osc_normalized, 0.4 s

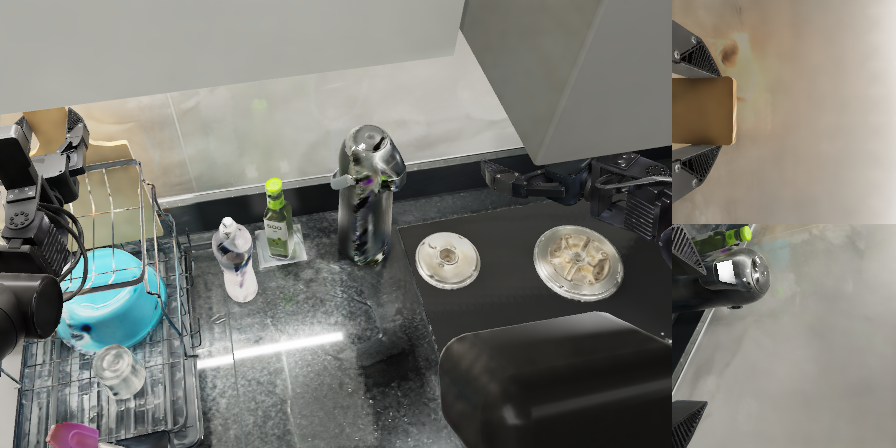R 570 -172 354, 77 54 -35, 57 -82 0, 102. L 669 507 402, 99 10 -11, 10 -100 0, 60. Camera -40 163 1068, 57 -8 -82, -13 -99 0

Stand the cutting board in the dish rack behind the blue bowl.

[0.000, 0.000, 0.000, 0.000, 0.000, 0.000, -1.00, -0.009, -0.001, -0.066, 0.003, -0.021, -0.002, 0.62]
